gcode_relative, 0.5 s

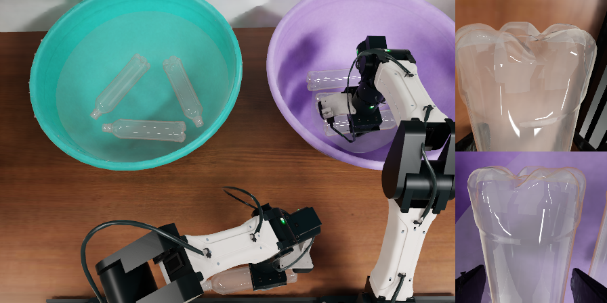R 440 -267 36, -2 -2 -100, 100 8 -2, 63. L 78 -31 23, -28 -3 -96, -95 -16 28, 49. Camera 19 34 900, 37 1 -93, -1 -100 -2

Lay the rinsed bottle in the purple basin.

T1 G91 G1 X2.4 Y12.7 Z81.7 A2.8 B-4.7 C-4.5 S63.0
T2 G91 G1 X21.5 Y3.8 Z89.2 A-3.6 B-0.4 C3.0 S6.8
